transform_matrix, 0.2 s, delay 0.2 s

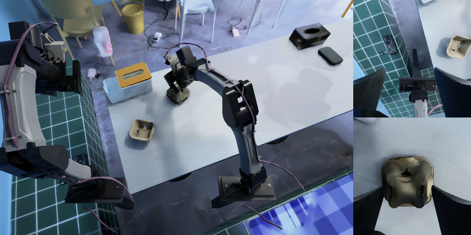R 475 -33 72, 41 40 -82, 68 -73 -2, 82. L 270 357 309, 44 1 -90, 4 -100 0, 87. Camera -142 -7 858, 49 -2 -87, -1 -100 1
right matrix: 0.609 0.681 0.406 0.475 0.552 -0.732 0.400 -0.033 0.570 -0.019 -0.822 0.072; gripper: 0.082
left matrix: 0.899 0.037 0.436 0.270 0.033 -0.999 0.015 0.357 0.436 0.001 -0.900 0.309; gripper: 0.087

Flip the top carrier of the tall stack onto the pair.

right gripper: 0.050
left matrix: 0.899 0.036 0.437 0.270 0.033 -0.999 0.015 0.357 0.437 0.001 -0.899 0.309
